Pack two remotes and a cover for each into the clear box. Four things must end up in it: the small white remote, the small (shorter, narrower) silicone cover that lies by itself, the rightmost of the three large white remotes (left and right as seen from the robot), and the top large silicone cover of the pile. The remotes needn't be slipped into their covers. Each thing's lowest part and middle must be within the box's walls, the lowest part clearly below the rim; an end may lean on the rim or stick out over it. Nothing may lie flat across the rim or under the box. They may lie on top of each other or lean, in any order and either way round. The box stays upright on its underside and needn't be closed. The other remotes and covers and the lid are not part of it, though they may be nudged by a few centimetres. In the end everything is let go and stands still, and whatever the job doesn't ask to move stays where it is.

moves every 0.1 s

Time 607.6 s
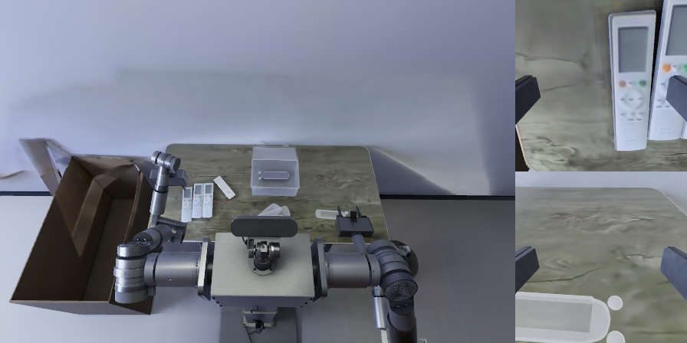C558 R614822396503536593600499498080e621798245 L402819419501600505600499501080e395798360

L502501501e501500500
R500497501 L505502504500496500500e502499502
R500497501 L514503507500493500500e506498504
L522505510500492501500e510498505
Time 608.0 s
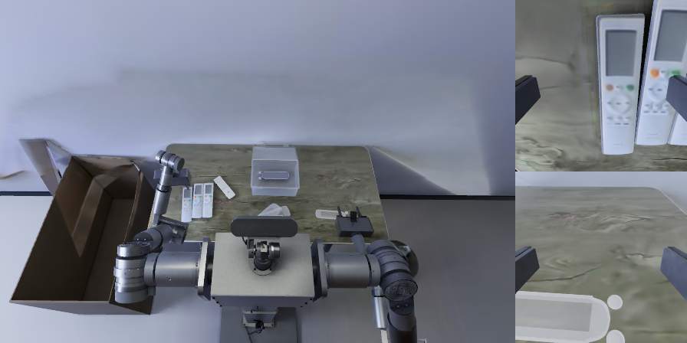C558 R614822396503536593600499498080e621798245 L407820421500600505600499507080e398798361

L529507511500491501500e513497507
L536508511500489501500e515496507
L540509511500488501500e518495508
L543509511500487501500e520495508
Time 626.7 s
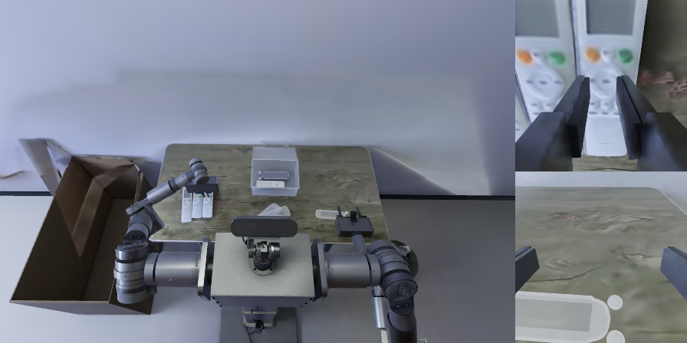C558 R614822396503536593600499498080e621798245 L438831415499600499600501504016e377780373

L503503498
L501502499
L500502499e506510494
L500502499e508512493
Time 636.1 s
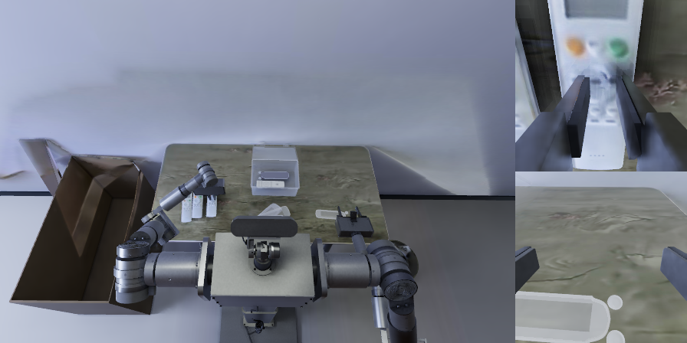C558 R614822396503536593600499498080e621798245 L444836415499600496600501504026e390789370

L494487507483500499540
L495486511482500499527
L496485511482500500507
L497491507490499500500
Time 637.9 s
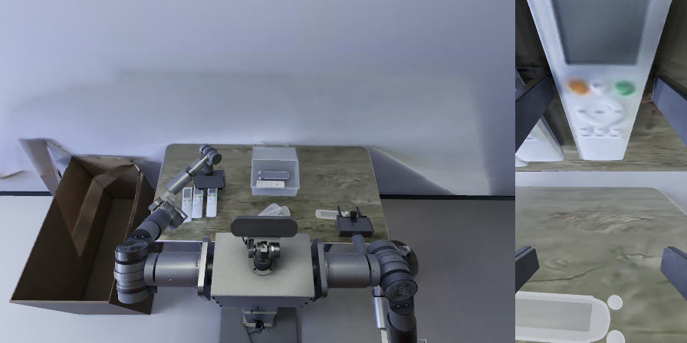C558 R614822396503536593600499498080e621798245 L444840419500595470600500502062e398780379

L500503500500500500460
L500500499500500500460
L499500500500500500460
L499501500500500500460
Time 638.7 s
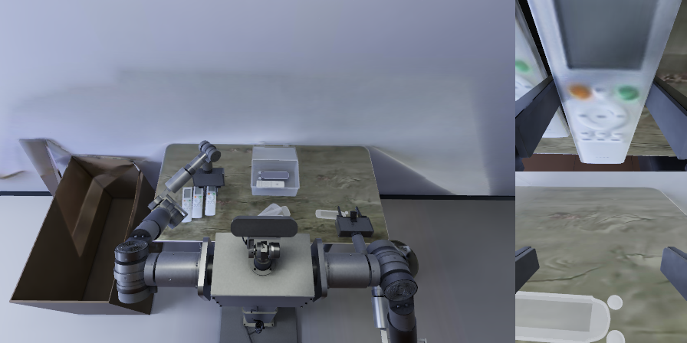C558 R614822396503536593600499498080e621798245 L445831418500595469600501505050e400778381

L529454508501484499490
L538457509501483499490
L543460509501483499490
L546463509500483500490
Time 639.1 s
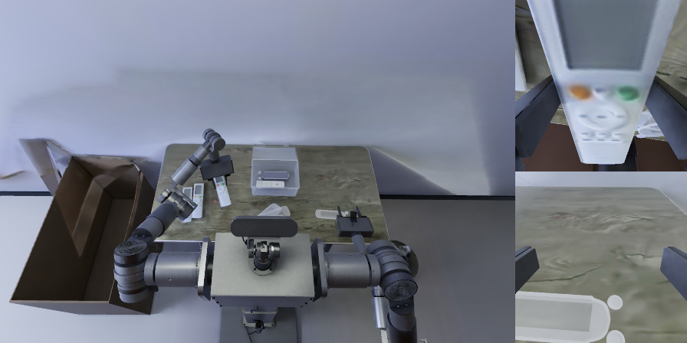C558 R614822396503536593600499498080e621798245 L460813422508595471595501532050e410771386

L547465509500483500490e528473513
L528478505501491499490e512482508
L506493503
hold
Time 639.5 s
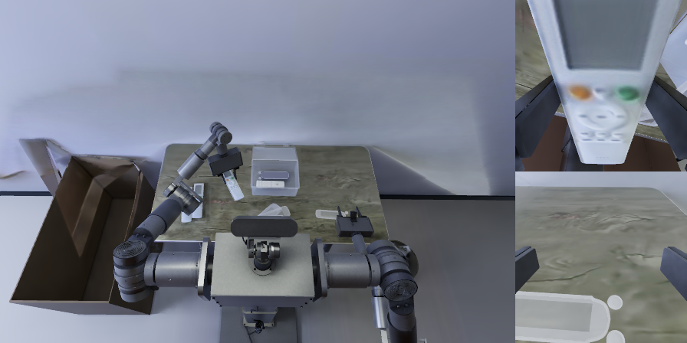C558 R614822396503536593600499498080e621798245 L470805424512596473591500543050e416765389

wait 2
L502500500e501499500
L508500501500496500490e503498501
L516501503500491501490e506496502
L524502505501488502490e510493502
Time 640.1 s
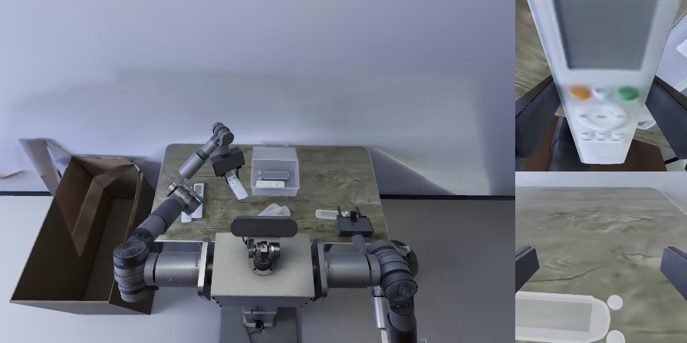C558 R614822396503536593600499498080e621798245 L474807426514596474586501551050e417764389

L530502506501485501490e512492502
L535501506501483501490e514490502
L538501507501481501490e516488503
L540501507501479501490e517488502
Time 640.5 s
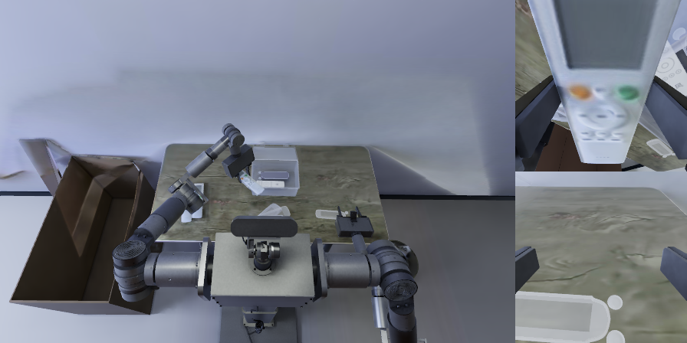C558 R614822396503536593600499498080e621798245 L490808429519596481567502574050e423759390

L541502507501478501490e518487502
L542501507501478500490e518486502
L540500507501478500490e518486501
L537500507500478500490e518486500
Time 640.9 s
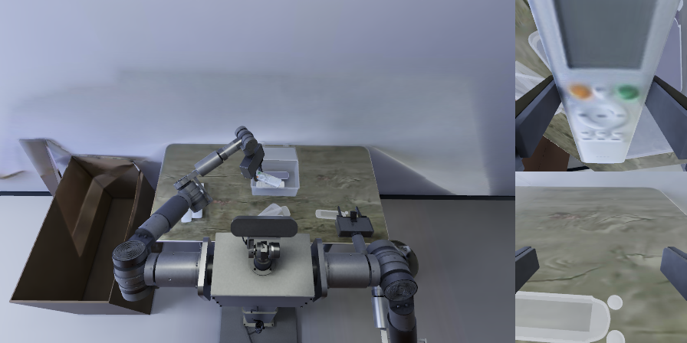C558 R614822396503536593600499498080e621798245 L507808433524596489537501593050e430754391

L535499506500480499490e516487500
L531499506500482498490e514489500
L526499505500484498490e512490499
L521498504500487499490e511491499
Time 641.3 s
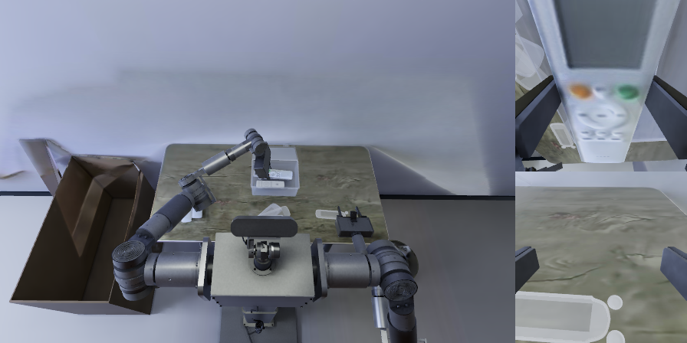C558 R614822396503536593600499498080e621798245 L519808436529596496510501600050e436750391

L515499503500491499490e509493499
L509499502501495499490e505496499
L503499501e503498500
hold
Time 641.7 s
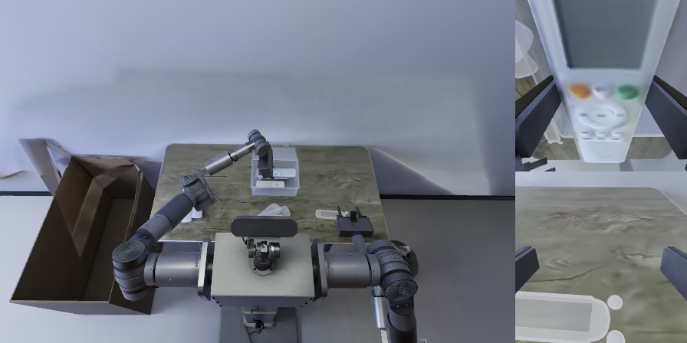C558 R614822396503536593600499498080e621798245 L523808437530595499503501600050e437749391

hold
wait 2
L500506500
L500512500
L500515499
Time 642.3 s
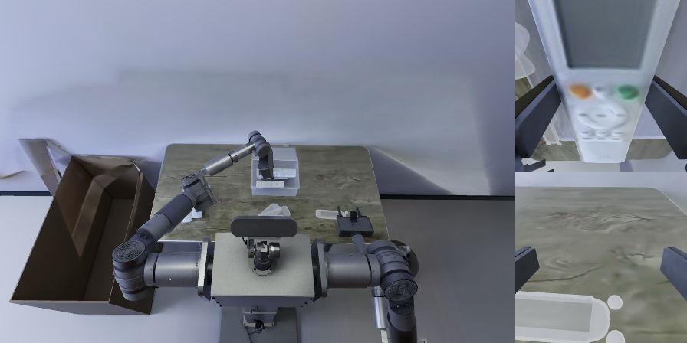C558 R614822396503536593600499498080e621798245 L523810437530595499503500600050e437750390

L500515499e507513493
L500515499e508514493
L502515497
L501515498
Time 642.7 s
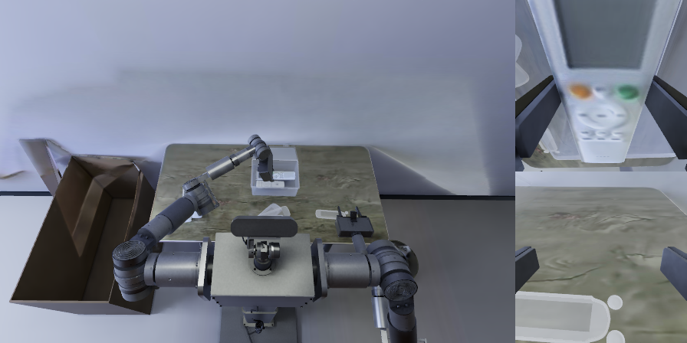C558 R614822396503536593600499498080e621798245 L523817437530595499503500600050e439755388

L500513499
L500512499
L500514500
L499515500
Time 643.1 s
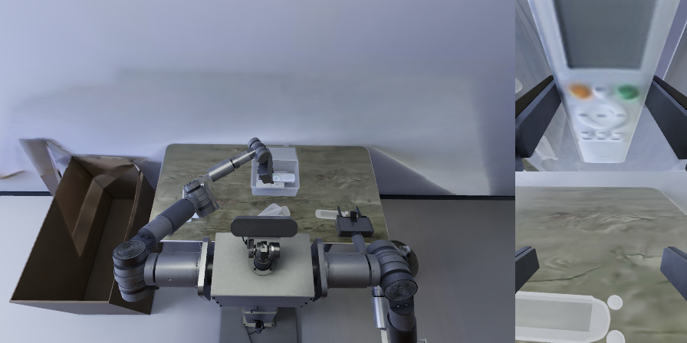C558 R614822396503536593600499498080e621798245 L523822437530595499503500600050e439757387

L500515499
L500514499
L500514499
L500515499e506507495
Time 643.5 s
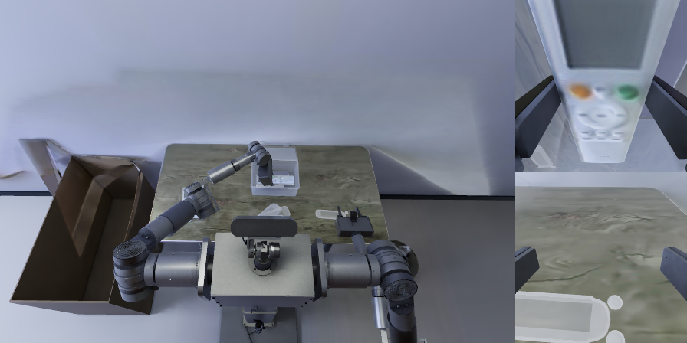C558 R614822396503536593600499498080e621798245 L523828437530595500503500600050e439759386

L500513499
L501509498
L500505499
L500503499499501500514
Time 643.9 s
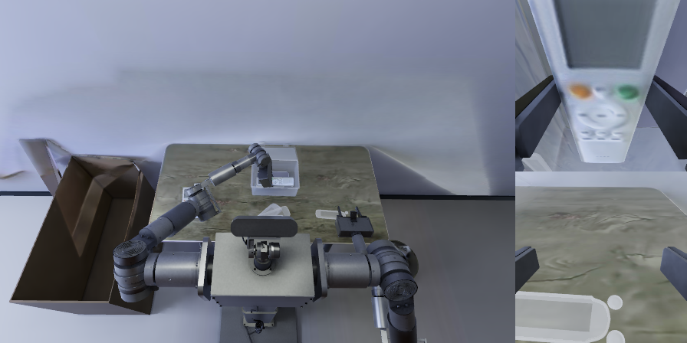C558 R614822396503536593600499498080e621798245 L523832437530596499503500600052e440761385

L500501500500501500511
L500499500500500500508
hold
hold
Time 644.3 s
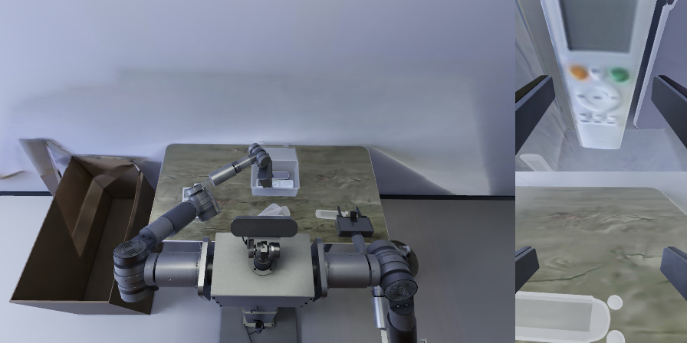C558 R614822396503536593600499498080e621798245 L523832437530595498504500600061e440761385

hold
L501480500
L501459500
L501450502
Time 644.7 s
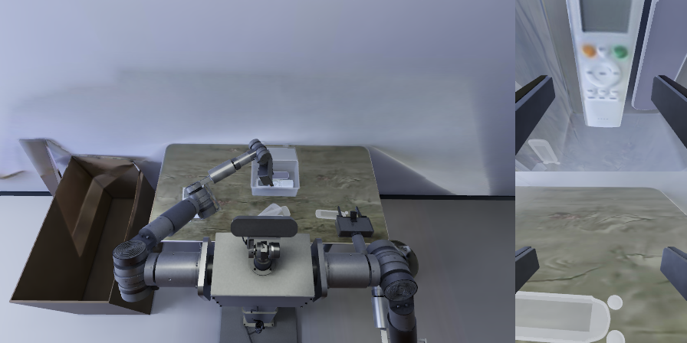C558 R614822396503536593600499498080e621798245 L523821436529596498504501600061e440757387

L500450502
L487450500
L473451497
L463457496
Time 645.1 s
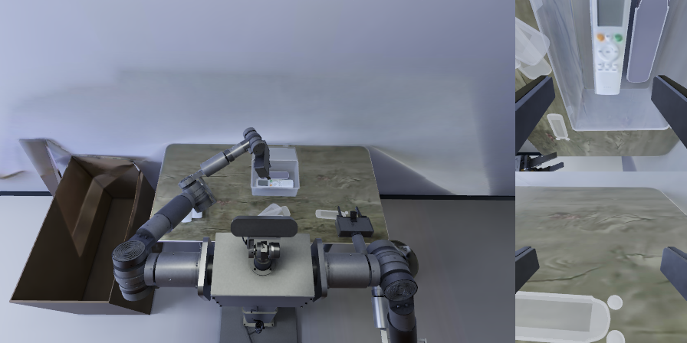C558 R614822396503536593600499498080e621798245 L516801434529596497504501600061e433752391

L457462494
L455465494
L454467494
L453467493e473504502
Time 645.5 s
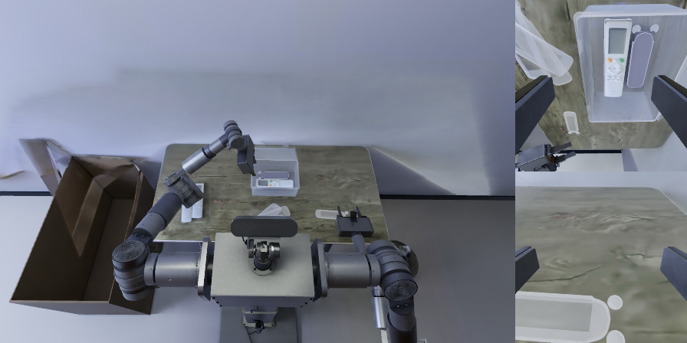C558 R614822396503536593600499498080e621798245 L497785430529596498505501600061e418752393

L453467493e477504501
L455466492
L454467493
L474481498
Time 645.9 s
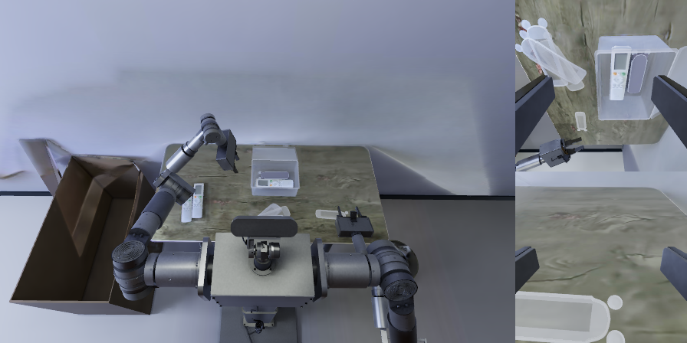C558 R614822396503536593600499498080e621798245 L479772426529596498504501600061e409752394

L493494502e503503499
L500500500e508505498
L502500498
L500500499
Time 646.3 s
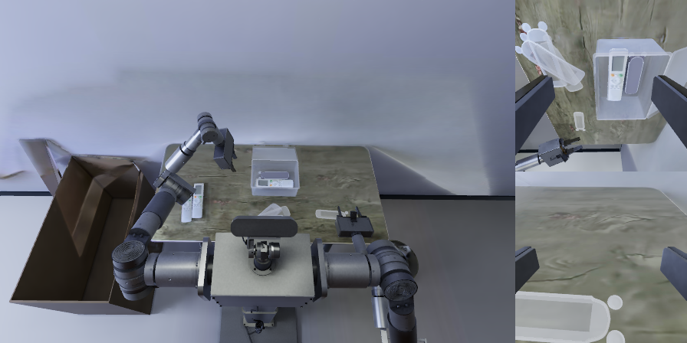C558 R614822396503536593600499498080e622798245 L478771426529596498504500600061e409752394

hold
hold
R496497502496494496484
R493495504492488491484
R494490506492486490500
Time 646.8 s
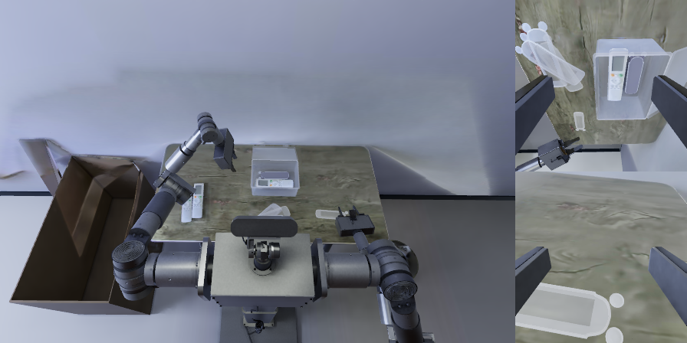C558 R612822396495544590599493509064e631798250 L478771426529596498504500600061e409752394

R494490506491486491500
R495489507490485492500
R495489508490486492500
R496487510490486493500e537503554
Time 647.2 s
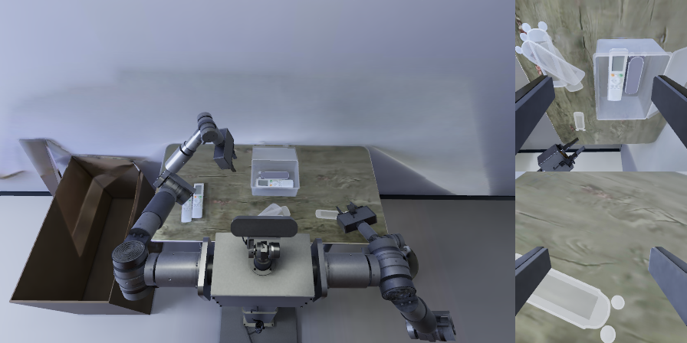C558 R609819398482560578594486532064e651798268 L478771426529596498504500600061e409752394

R495488510489486495500e531503561
R497487511489487496500
R497485513488488497500
R497485513487488498500
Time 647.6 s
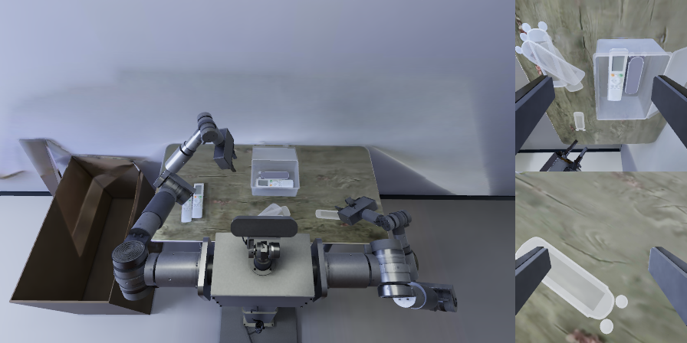C558 R606816399471576559585491553064e661798293 L478771426529596498504501600061e409752394

R496486512487488499500
R499488512495494500500
R501492509
hold
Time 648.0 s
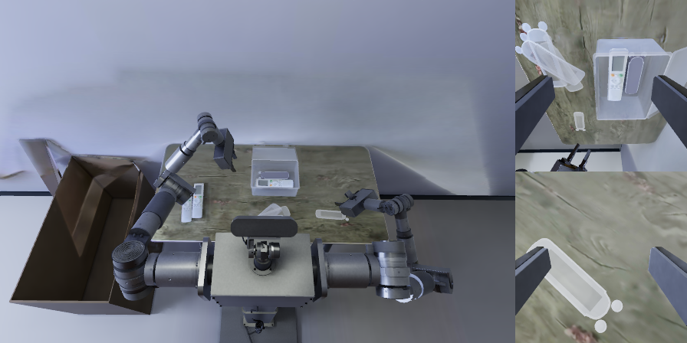C558 R605813403467580550580495560064e662798309 L478771426529596498504501600061e409752394

hold
R499503500499499499500e498501503
R497510498497495495500e495503510
R495518497495489491500e491505520
R493524496493483488500e487506529
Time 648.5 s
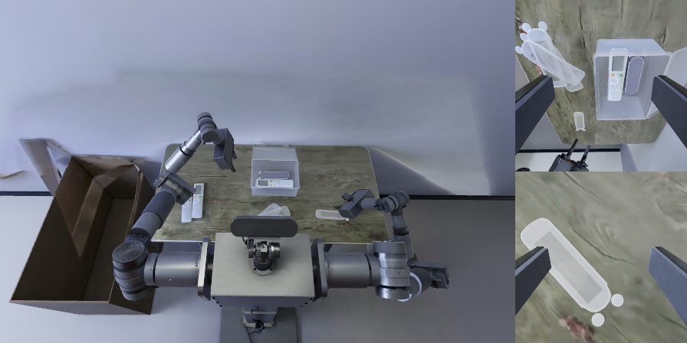C558 R605820400471587541571491570064e660799314 L478771426529596498504501600061e409752394

R493526495491479485500e484505536
R493523494489476483500e482503543
R493518493488474483500e481500545
R495512493488474484500e481497543
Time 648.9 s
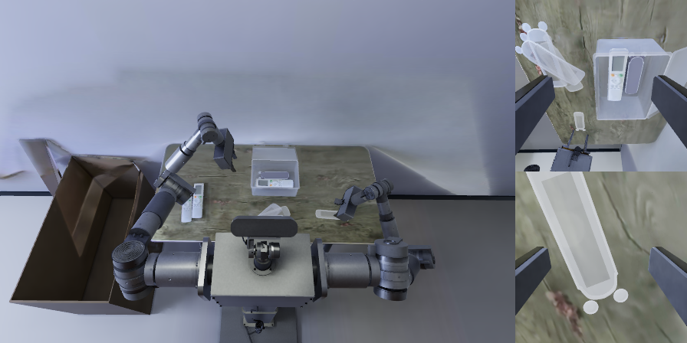C558 R604830396485598516538491592064e652800330 L478771426529596498504501600061e409752394

R498505495489476486500e483495540
R500501497491480488500e485493534
R501498499493485491500e489494526
R500497500496491495500e493495517
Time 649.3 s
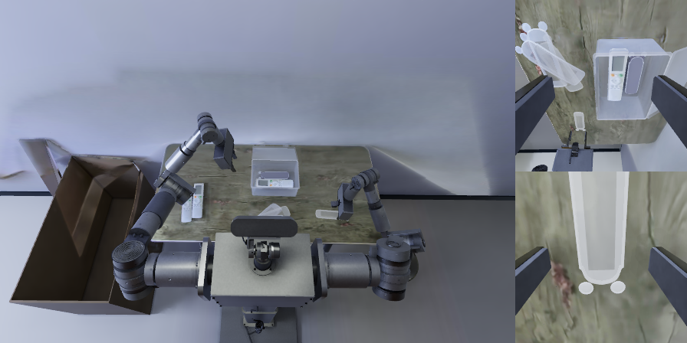C558 R604831394499600500510500599064e647798342 L478771426529596498504501600061e409752394

R499498501499497498500e497498507
hold
hold
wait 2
R501506500
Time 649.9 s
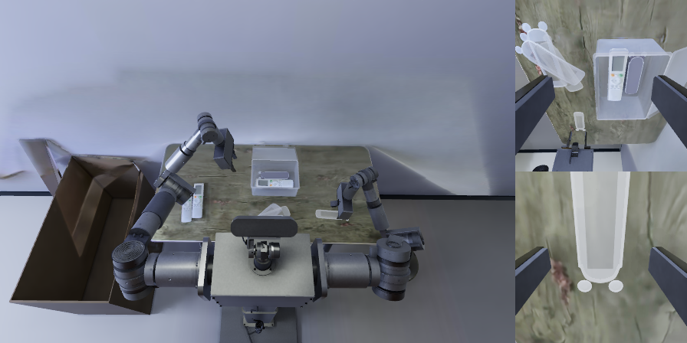C558 R604831394500600500509500600064e646797343 L478771426529596498504501600061e409752394

R501512500
R500514499
R500514499
R501514499
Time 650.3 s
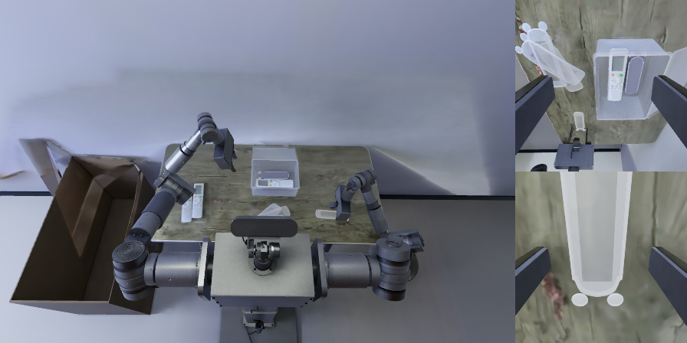C558 R604836395500600500509500600064e647799341 L478771426529596498504501600061e409752394

R501515499e506500494
R501515498e505500494
R502510498
R500506499
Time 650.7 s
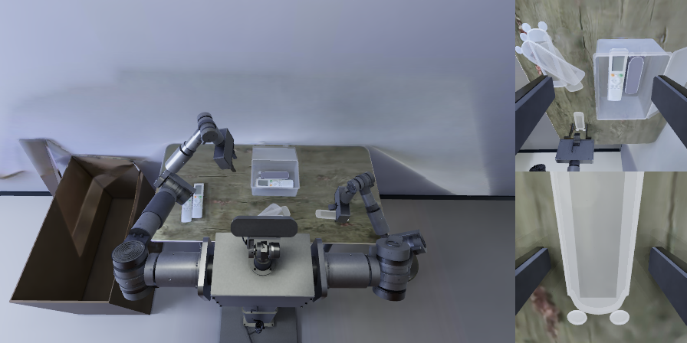C558 R604841394500600500509500600064e648799339 L478771426529596498504501600061e409752394

R500505500
R500503499500500500460
R500501499500500500460
R501500500500500500460
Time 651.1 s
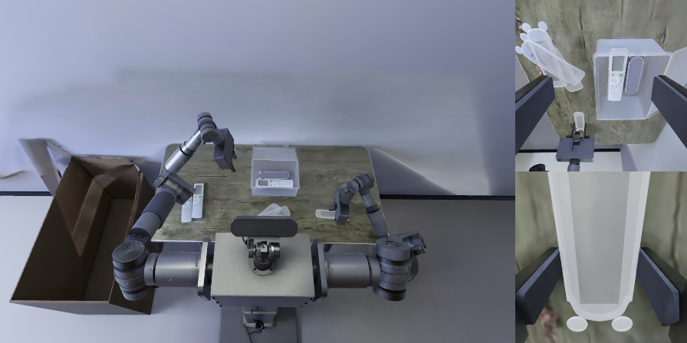C558 R604842394500600500509500600046e648799338 L478771426529596498504501600061e409752394

R501500500500500500460
R500500500500500500460
R500480500
R500460500
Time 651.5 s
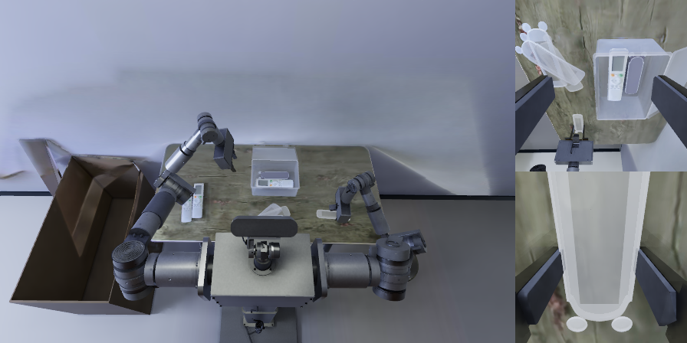C558 R605837393501600499509501600043e647798341 L478771426529596498504501600061e409752394

R488453511501497500460
R476453518501495500460
R467455524502497501460
R463459525501499501460e474474549
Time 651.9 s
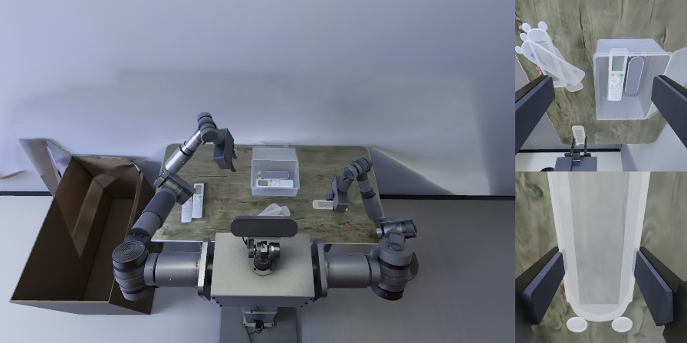C558 R595819399500600499505501600042e639792356 L478771426529596498504501600061e409752394

R476476516e488481530
R494492506
hold
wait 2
R496500504e496500502
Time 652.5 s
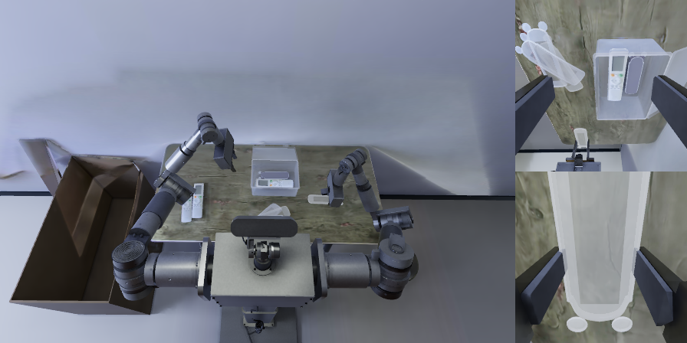C558 R590814402500600499505501600042e635788364 L478771426529596498504501600061e409752394

R486498516501501502490e486498509
R471496530502502504490e473496517
R458494540501502504490e459492524
R448493545500502504490e448488527
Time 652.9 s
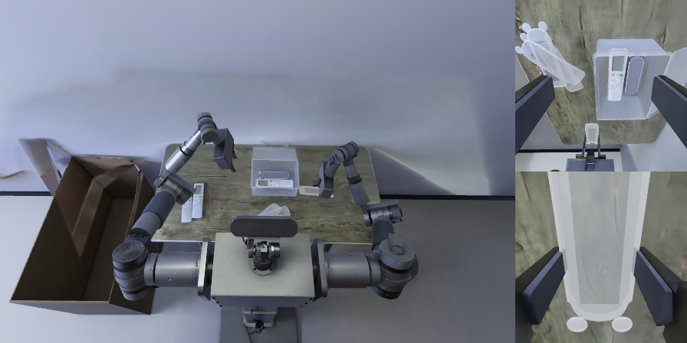C558 R578813416496600501508500600042e623785370 L478771426529596498504501600061e409752394

R440492545500501504490e441484527
R435493540e437481524
R433495532499498500490e435478519
R437498524499497498490e438477514
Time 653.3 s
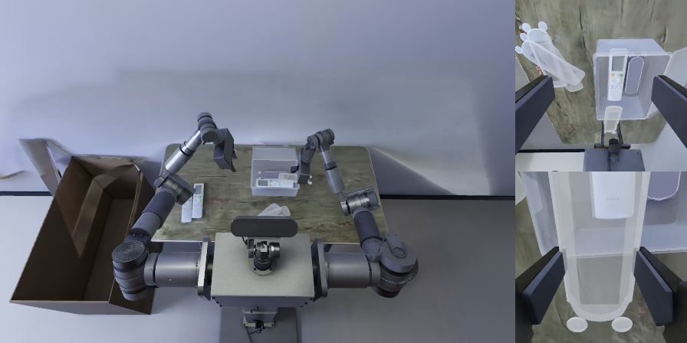C558 R553812432495600501509500600042e598778378 L478771426529596498504501600061e409752394

R443498515499496497490e443477509
R451499507499496496490e451480504
R462499502499496497490e463484501
R477499500499497498490e478490500
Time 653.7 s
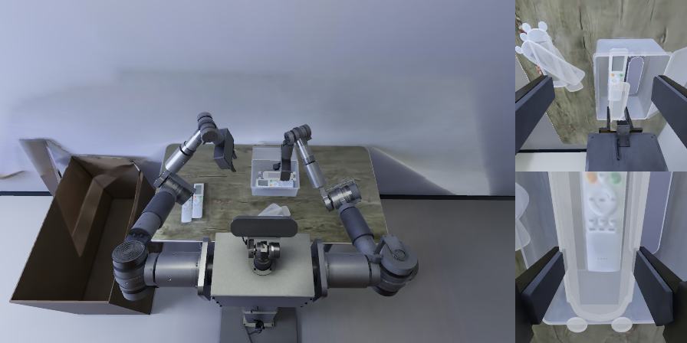C558 R535812435500600499504501600042e580770380 L478771426529596498504501600061e409752394

R490499499e491496500
R497499500
hold
hold
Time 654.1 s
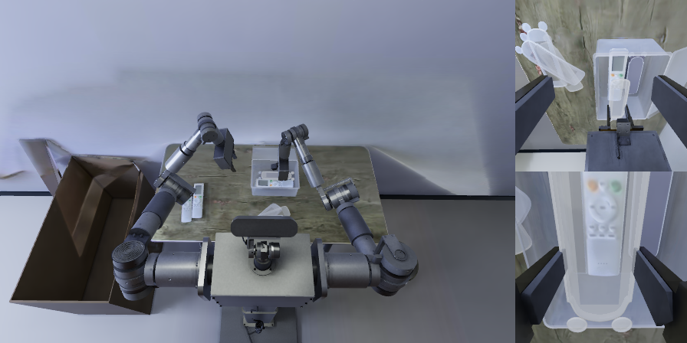C558 R534812435501600499503501600042e578770380 L478771426529596498504501600061e409752394

hold
R500506500
R500512500
R501514499
R501515499
